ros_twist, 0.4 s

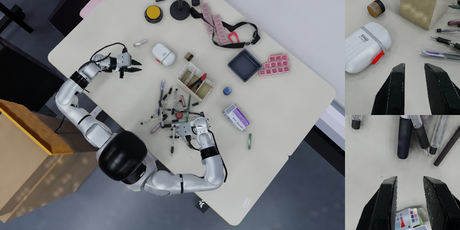R 285 -125 71, 13 -1 -99, 57 82 6, 22. L 300 226 133, 55 -66 -51, -77 -64 1, 17. Camera 138 -98 1328, 8 8 -99, 63 -77 -1

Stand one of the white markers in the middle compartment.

right_twist: {linear: {x: -0.007, y: -0.007, z: -0.025}, angular: {x: 0.07, y: 0.32, z: -0.18}}
right_gripper: {position: 0.022}
left_twist: {linear: {x: 0.000, y: 0.000, z: 0.000}, angular: {x: 0.00, y: 0.00, z: 0.00}}
left_gripper: {position: 0.017}
